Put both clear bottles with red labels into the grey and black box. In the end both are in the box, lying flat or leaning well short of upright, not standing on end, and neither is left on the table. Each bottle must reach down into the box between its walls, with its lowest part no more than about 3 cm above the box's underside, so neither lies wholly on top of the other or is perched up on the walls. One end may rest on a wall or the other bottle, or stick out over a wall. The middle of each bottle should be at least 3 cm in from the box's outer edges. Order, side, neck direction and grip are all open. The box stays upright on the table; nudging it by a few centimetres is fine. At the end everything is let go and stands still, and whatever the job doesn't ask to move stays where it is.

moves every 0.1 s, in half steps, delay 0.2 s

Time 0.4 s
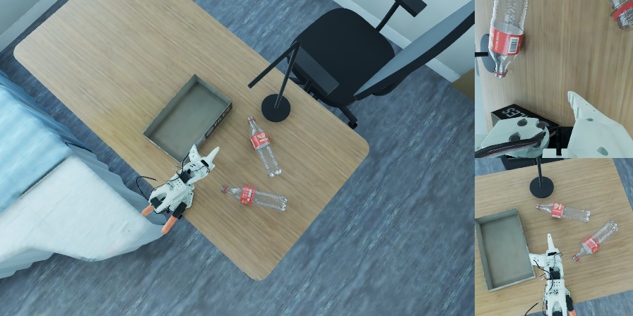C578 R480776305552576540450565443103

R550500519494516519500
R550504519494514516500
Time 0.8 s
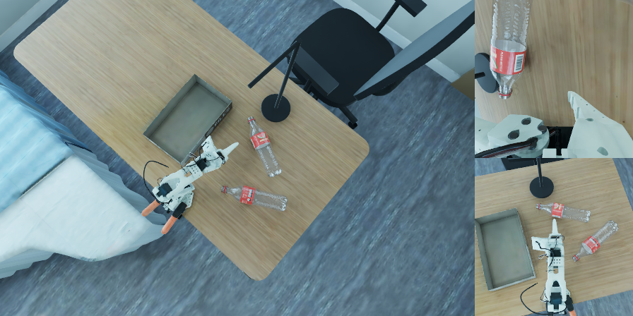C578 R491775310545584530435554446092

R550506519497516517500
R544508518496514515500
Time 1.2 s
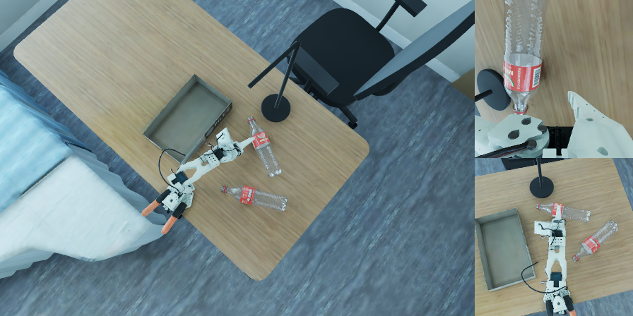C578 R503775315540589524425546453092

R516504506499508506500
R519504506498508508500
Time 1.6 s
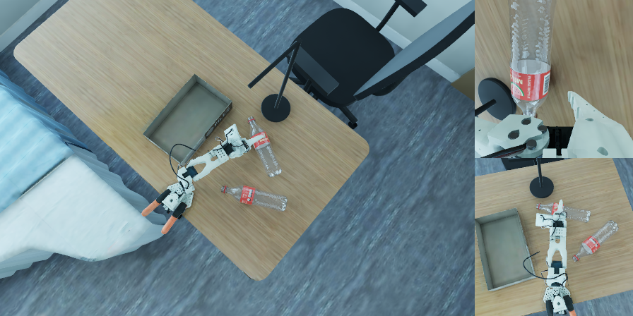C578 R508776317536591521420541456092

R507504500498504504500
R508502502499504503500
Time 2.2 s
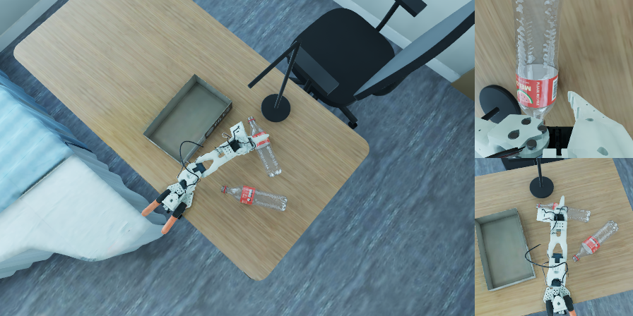C578 R512777319533593518417537459092

R502502499
hold
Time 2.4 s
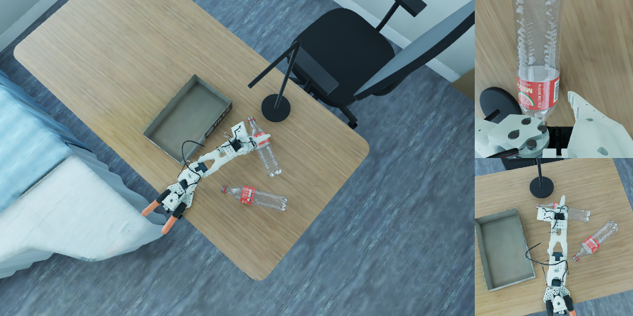C578 R513778319533593518416537460092

hold
hold
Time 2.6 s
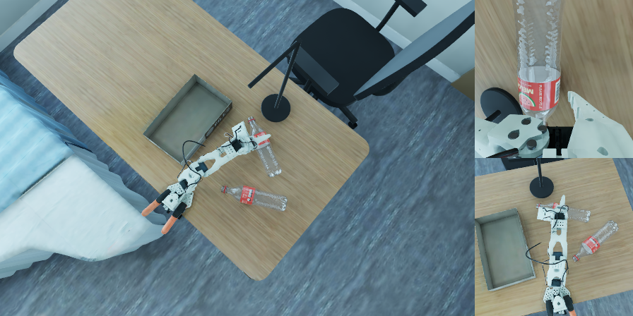C578 R513778319533593518416537460092

R506516501499504503500
R511532502
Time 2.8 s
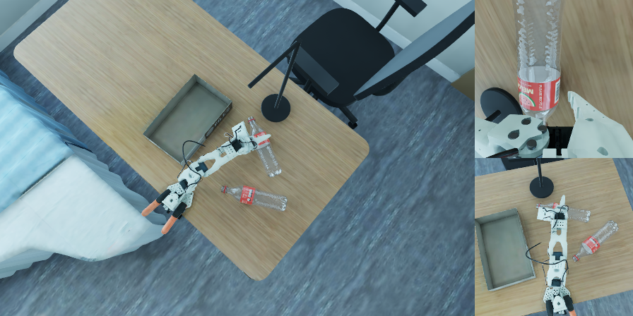C578 R513778319533593517416537460092

R519550504
R523558506499502503500
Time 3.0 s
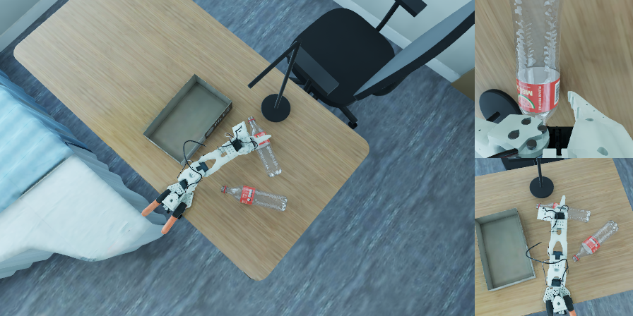C578 R513780319532593517415536461092

R521554505
R518538505500502500500
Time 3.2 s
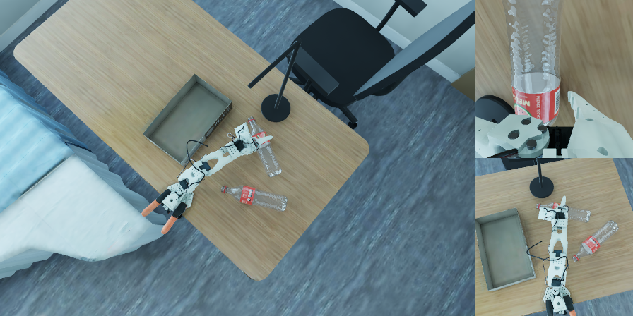C578 R515785319531594516415535462092

R511524502
R507516503
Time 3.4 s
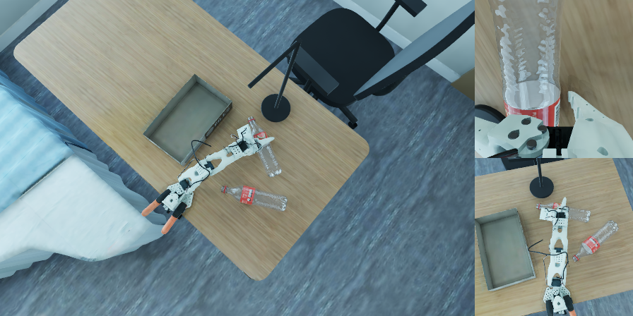C578 R517790320530594515414534462092

R504506502500500500460
R501502502498500501460
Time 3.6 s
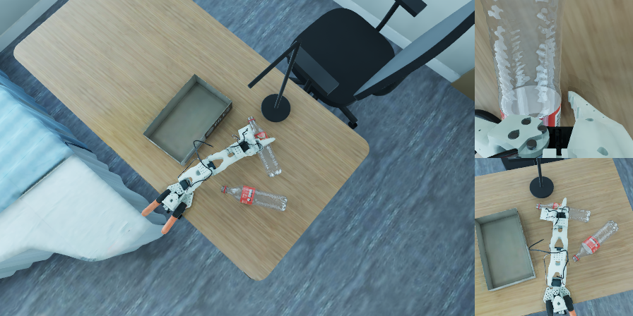C578 R518792320530594515414534462092

R502500499500502500460
R499502498498500501460
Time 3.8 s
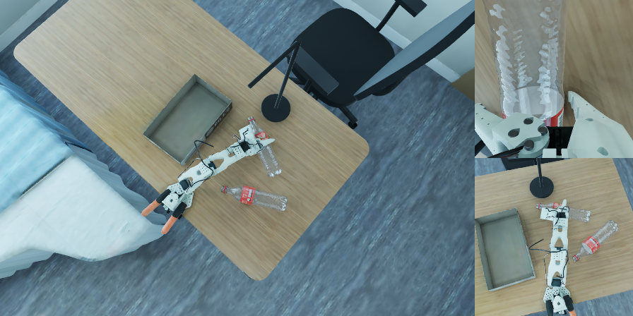C578 R519792321531594516414535462073

R499502498498500501460
R500502500500502500460
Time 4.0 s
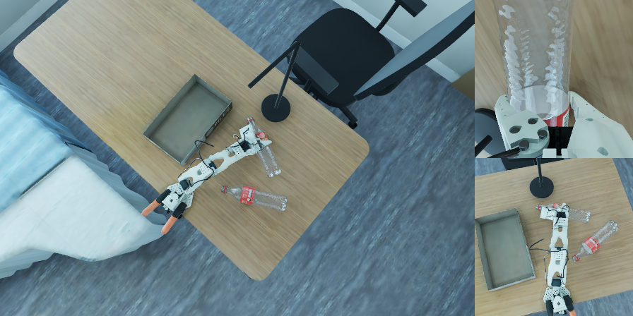C578 R519792321532593516414536462062

R499506498499500503460
R497494499500502500490
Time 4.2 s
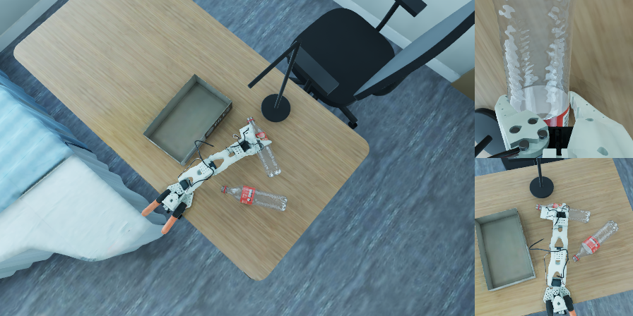C578 R519792321532593516414536463062

R496486501502502499490
R492470506505504497490
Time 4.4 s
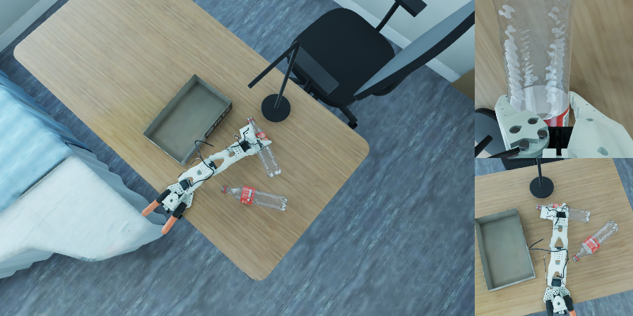C578 R520792321532593516414536463062

R486462507508506497490
R479454515509508496490
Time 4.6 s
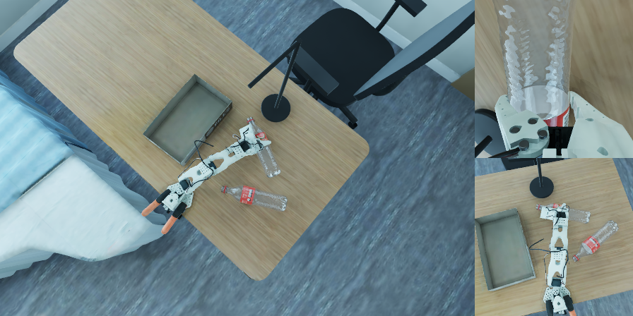C578 R519791320531594516413535464062

R470456516510508500490
R469466519507506503490
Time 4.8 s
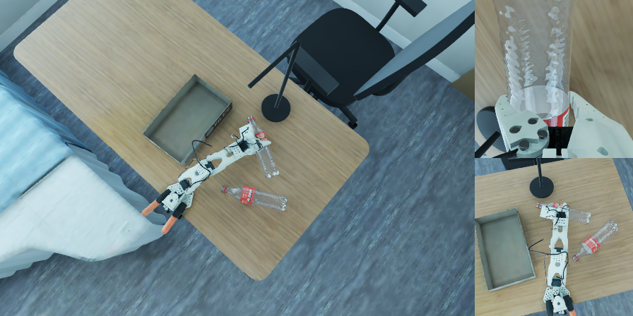C578 R518787320533593517412537469062

R473474517507504503490
R481486511
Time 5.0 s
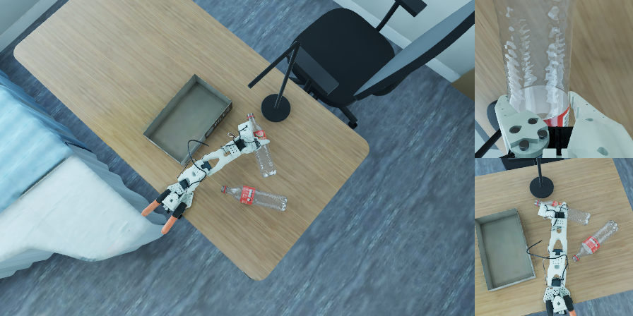C578 R516783321534592519411538474062

R485490510
R492496506
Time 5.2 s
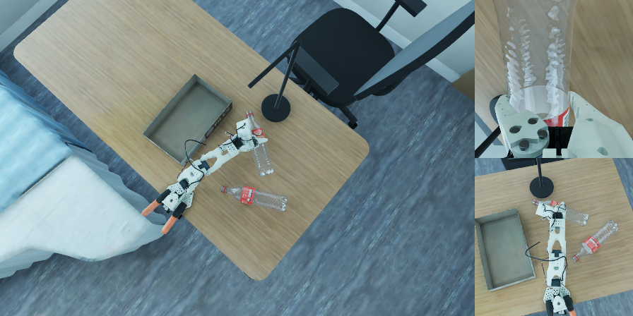C578 R514781322534592520410538477062

R492498506
R493500505
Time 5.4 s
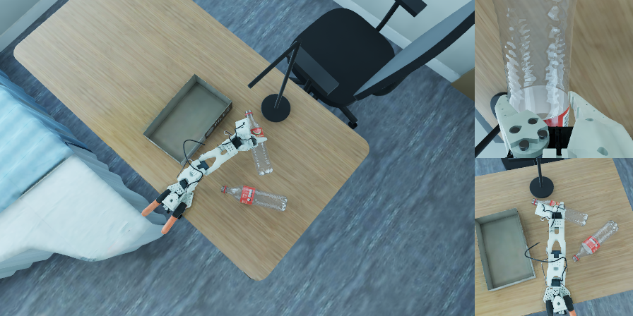C578 R513780323534592520410538477062

R493498505
R495498506
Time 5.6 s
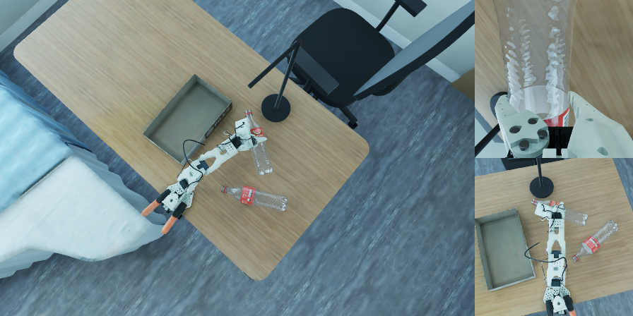C578 R513780323534592520410538477062

R495498506
R493500505
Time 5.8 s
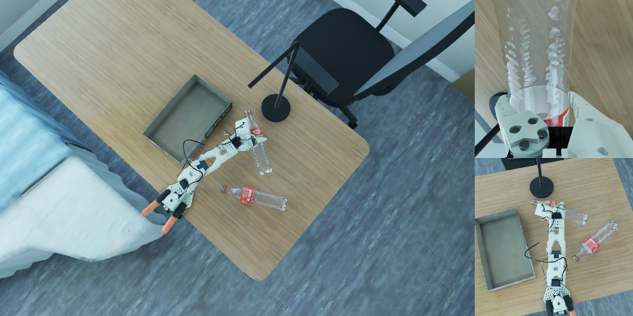C578 R513780323534592520410538477062

R493500505
R496498505
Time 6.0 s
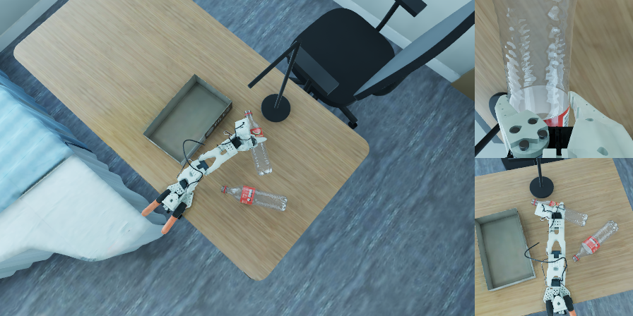C578 R513780322533592520410538477062

R496498505
R495498506
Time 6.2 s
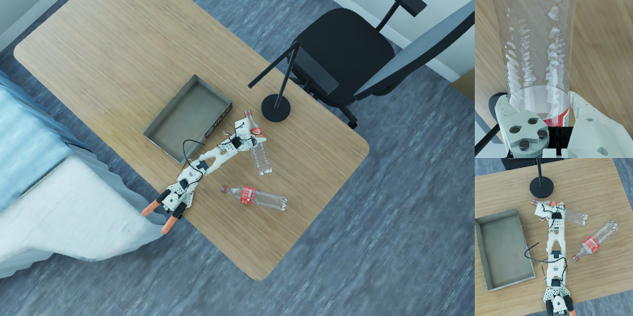C578 R513780322533592520410537477062

R495498506
R496500505
R495498506
R495498506
R496498508
R496498505
R496498505
R495498506
R495498506
R496500505
R495500506
R495500506
R495498506
R495500506
R482492510502502503490
R470484516505506507490
R454470525508510509490
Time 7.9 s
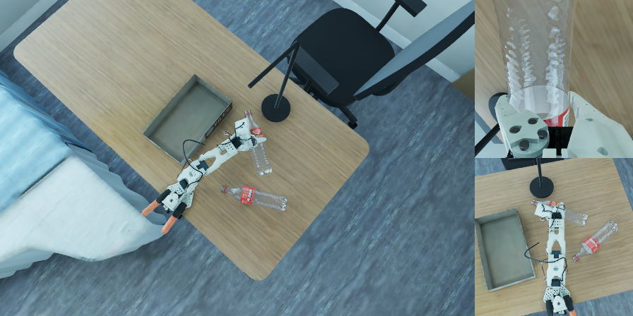C578 R513780323533592520410537478062

R441466527510514510490
R456474521507506507490
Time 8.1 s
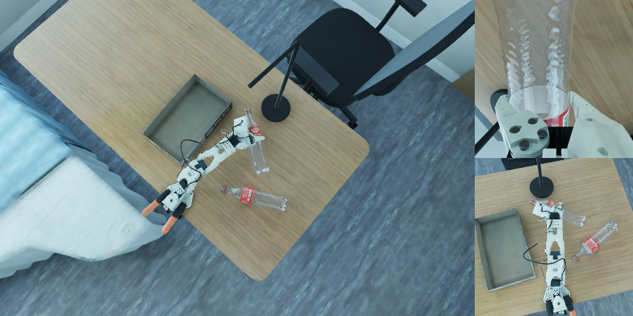C578 R510778324532592521408536483062

R454476517506508508490
R442472518508514512490
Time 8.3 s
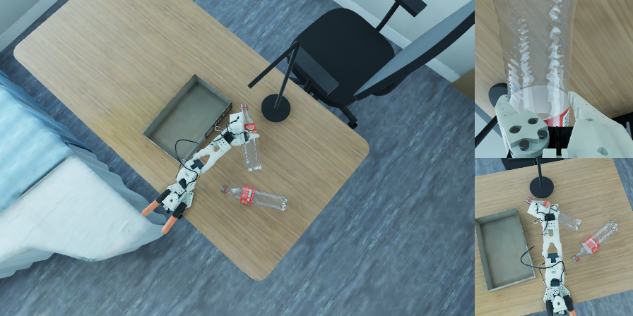C578 R505775326530593522406533489062

R437464524511512509490
R435468518510514510490
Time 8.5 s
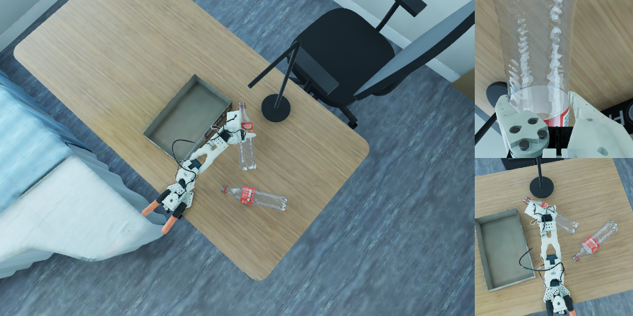C578 R500773328528593523405529495062

R430470519511514512490
R437472517511512509490
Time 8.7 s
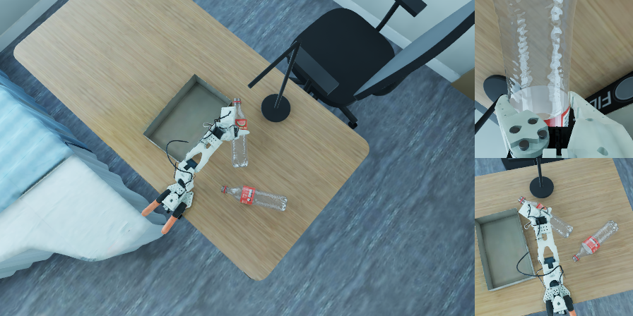C578 R494769330526593525403526502062

R434474514512512511490
R429474513512514514490
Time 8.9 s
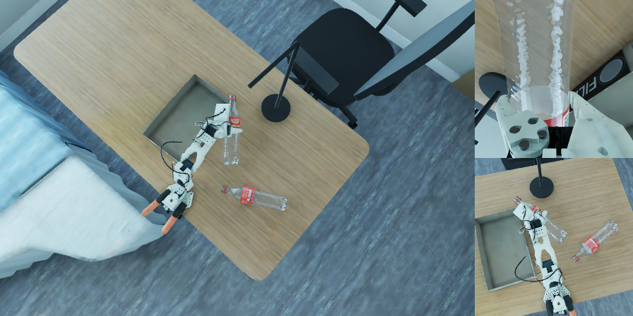C578 R488766332524593528403522509062

R439478513510510510490
R439480513511512512490
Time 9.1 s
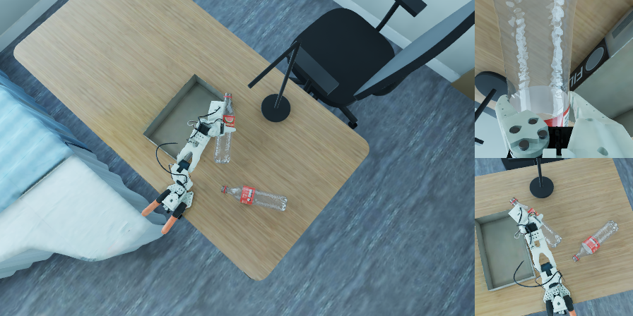C578 R482763333521593530403517517062

R431478513513516515490
R446482510510508510490
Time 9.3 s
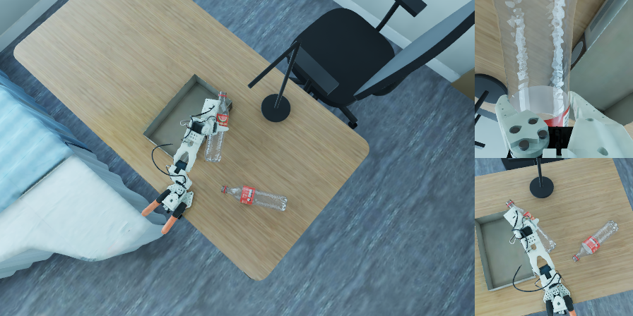C578 R476762334518593531403511523062

R450488515511512512490
R442488521513520518490
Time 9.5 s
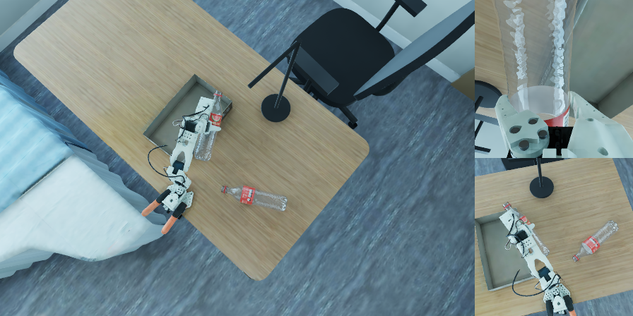C578 R470761335515593533404505529062

R437502529506520520490
R445516533501522519490
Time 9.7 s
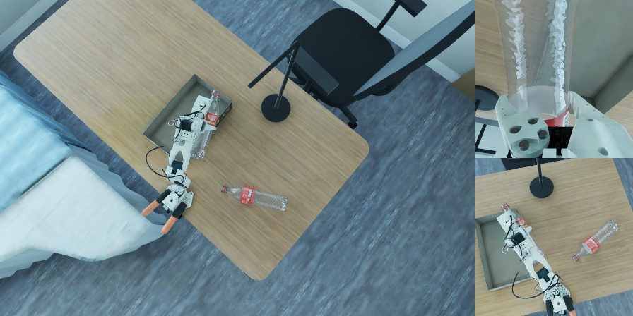C578 R465760336513592536407499536062

R457540532491522518490
R466550531486522515490
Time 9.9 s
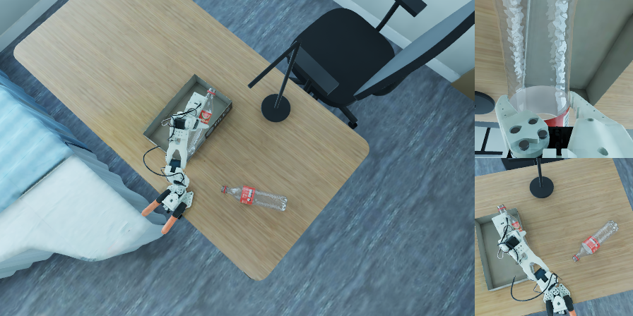C578 R459759339510592538411491544062

R475564520479520512490
R479570512475516510490
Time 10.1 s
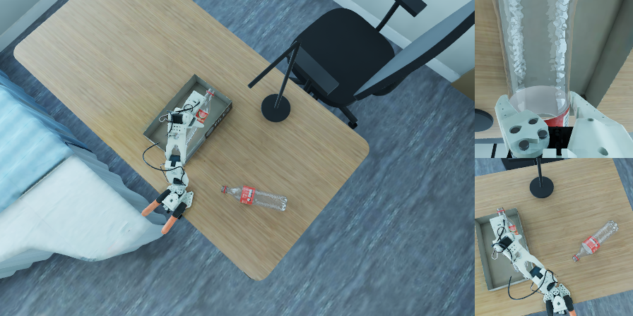C578 R456764343507594533416487553062

R484568501475514505490
R488570496473510504490
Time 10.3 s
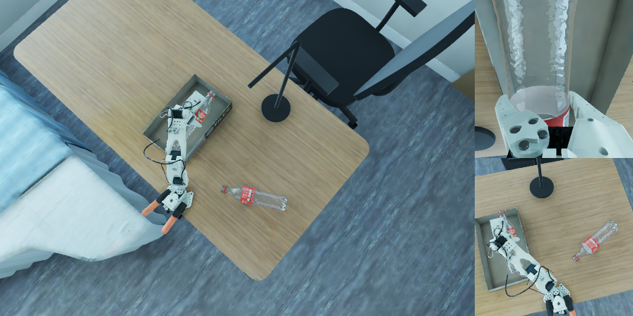C578 R454770344505597526421488561062

R491556497480506502490
R491552494482504503490
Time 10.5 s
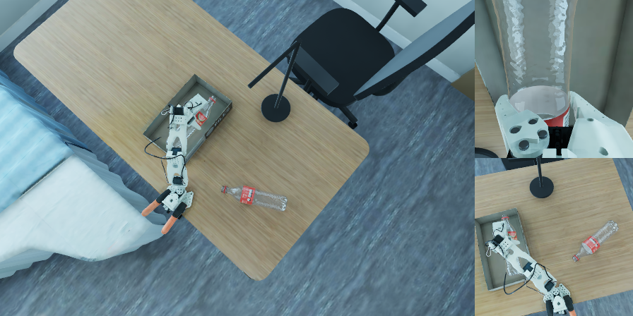C578 R453777345504599516425492566062

R492544496488500501490
R493534497491498501490
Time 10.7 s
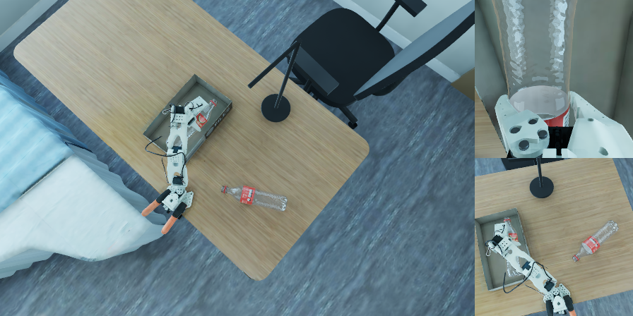C578 R453783344504599510427496569062

R493522497496498501490
R493516497
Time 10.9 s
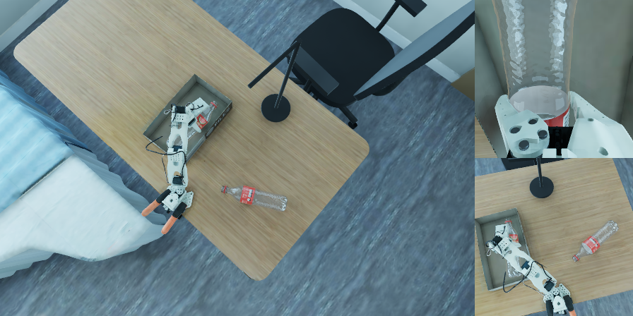C578 R453786344504600507428498569061

R493508497497498499514
R493504500497498499510
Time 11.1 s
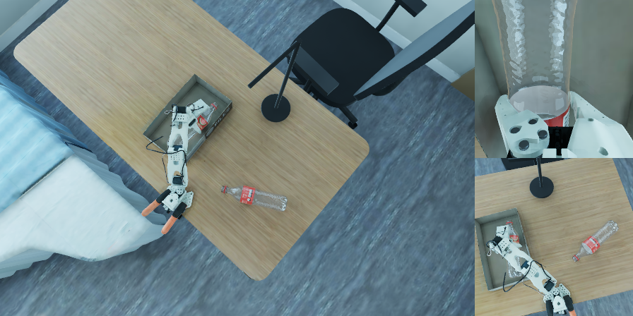C578 R453789344503600505428499569061

R493500500500498500508
R494500499
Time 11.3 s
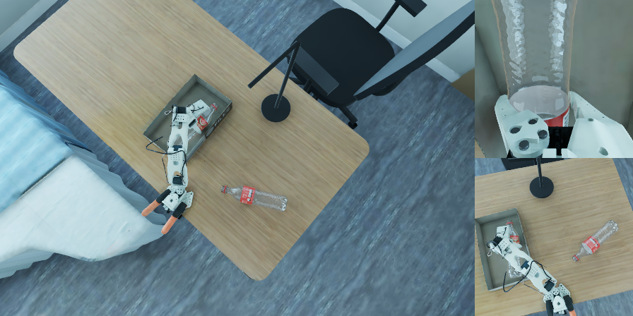C578 R453789344503600505428499569065

R494500499
R494500499
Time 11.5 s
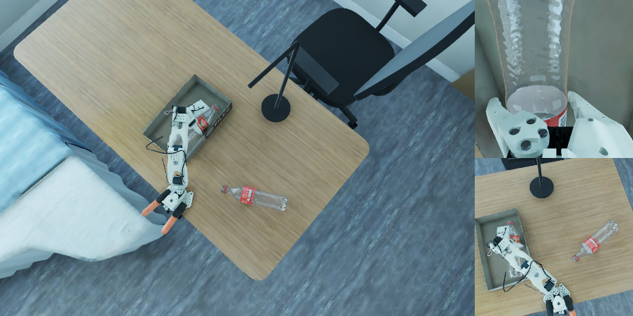C578 R453790344503600504428499569070

R493500500
R492490503502496499500
R491478504504496499500
R493466505509500499500
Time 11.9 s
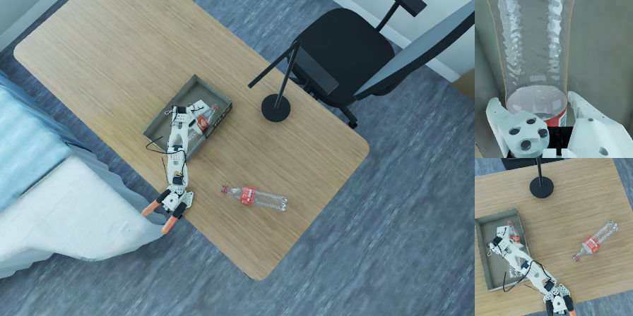C578 R453790344503600504428499569070

R495458503512502499500
R503456501512504499500
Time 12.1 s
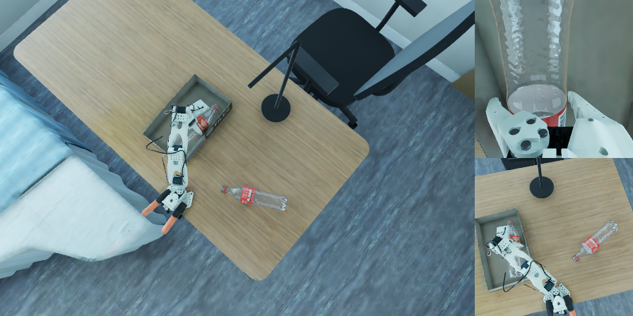C578 R453788344503600505428499569070

R511462495510506500500
R514470493509508499500
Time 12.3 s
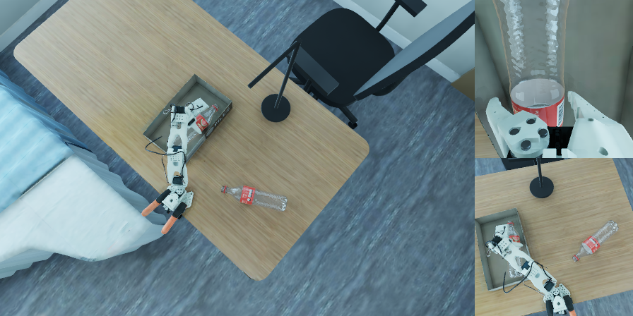C578 R453784344504600508429497570070

R513476491507508500500
R510490490
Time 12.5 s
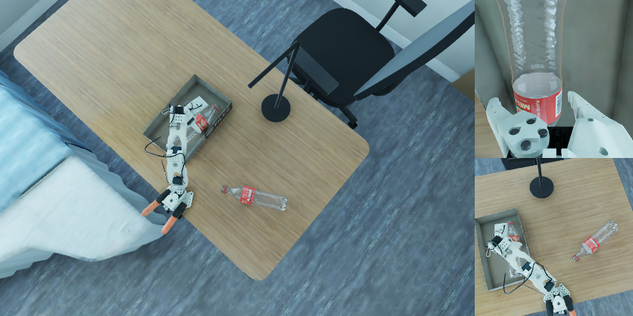C578 R453780344504599514429493570070

R507494495
R503498498
